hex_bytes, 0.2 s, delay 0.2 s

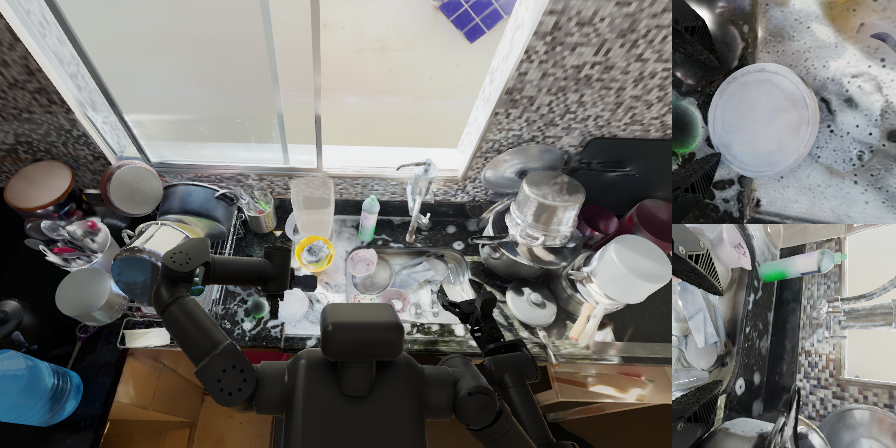R 410 1168 514, -18 35 92, 98 1 19, 95. L -189 1290 470, -13 99 1, 1 1 -100, 95. Camera 1413, 2 85 53, 100 -2 0

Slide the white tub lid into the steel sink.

8008008008008008000107D57F080C800800800000
